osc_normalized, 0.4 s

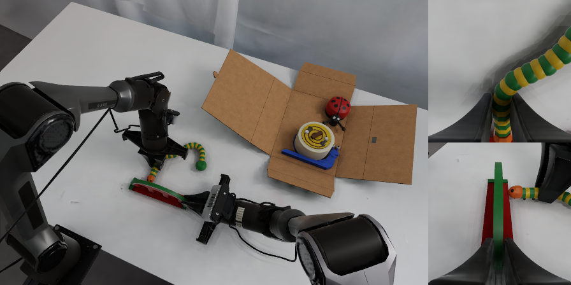R 220 104 26, -6 94 -34, 100 7 1, 8. L 281 224 19, -25 -3 -97, 8 -100 1, 15. Camera 26 -50 732, 45 20 -87, 41 -91 0

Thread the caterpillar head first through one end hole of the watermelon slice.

[-0.012, -0.004, -0.042, -0.013, -0.002, 0.015, 1.00, -0.002, 0.000, 0.001, 0.000, 0.000, 0.000, 1.00]
